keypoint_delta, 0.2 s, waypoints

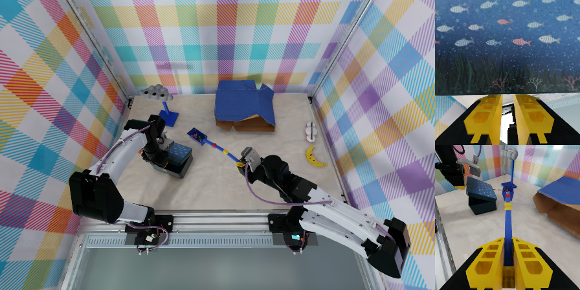R 81 676 313, -66 44 61, 66 -3 75, 11. L -263 725 334, -3 100 -6, 92 1 -38, 16. Camera 850, -1 86 51, 100 2 0

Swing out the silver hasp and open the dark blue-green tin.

R522476477512519500498520484 L503483504494498492502499488
